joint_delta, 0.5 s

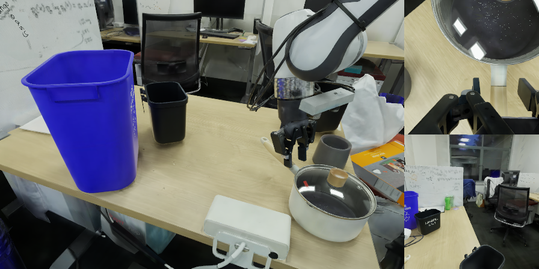R joints -15 21 15 -127 -4 130 11, 470 3 90, -29 3 -96, 17 99 -2, 50. Camera 259 506 465, 64 -55 -53, -64 -77 2

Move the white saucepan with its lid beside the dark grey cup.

R496439505532534413478499
